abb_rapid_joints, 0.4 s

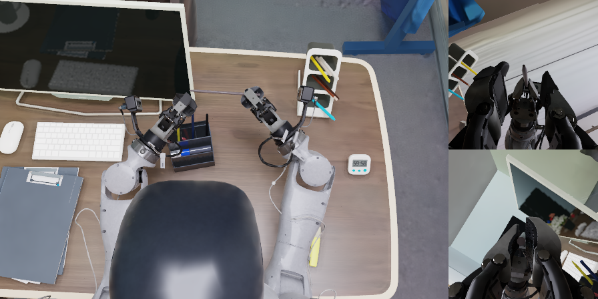R joints -66 -102 104 -91 -11 -18 57, 549 -91 367, 65 67 35, 51 -5 -86, 6. L joints 76 -102 -92 -96 9 -13 -40, 532 57 355, 73 -61 31, -38 1 92, 31. Camera 52 -50 1263, 36 1 -93, 3 -100 0
T_ROB_R: MoveAbsJ [-65.9,-101.6,104.4,-90.6,-10.5,-17.9,57.3], vmax, fine, tool0;
T_ROB_R: g_MoveTo 6.3;
T_ROB_L: MoveAbsJ [75.7,-101.6,-91.9,-95.7,8.9,-12.9,-40.2], vmax, fine, tool0;
T_ROB_L: g_MoveTo 31.2;

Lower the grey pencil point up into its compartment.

T_ROB_R: MoveAbsJ [-67.0,-99.1,101.7,-90.5,-8.0,-17.1,53.9], vmax, fine, tool0;
T_ROB_R: g_MoveTo 0.0;
T_ROB_L: MoveAbsJ [70.4,-102.2,-87.7,-90.3,10.3,-11.9,-35.6], vmax, fine, tool0;
T_ROB_L: g_MoveTo 31.8;
